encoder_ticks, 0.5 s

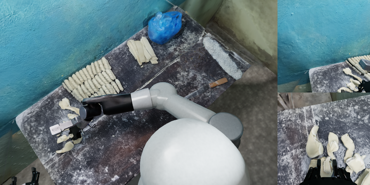R joints 69 -5 -81 -54 47 42 24, 470 239 53, 14 63 -76, 98 -22 0, 27. L joints 14 25 -53 -121 -17 47 -57, 395 432 249, 93 -25 -28, -26 -97 0, 69. Camera 133 59 1021, 27 -24 -93, -66 -75 0
2835,1994,1124,1438,2586,2526,2326,27,2205,2335,1447,676,1851,2583,1396,69

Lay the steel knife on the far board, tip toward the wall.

2833,1995,1124,1434,2586,2525,2327,28,2205,2335,1447,676,1851,2583,1396,69
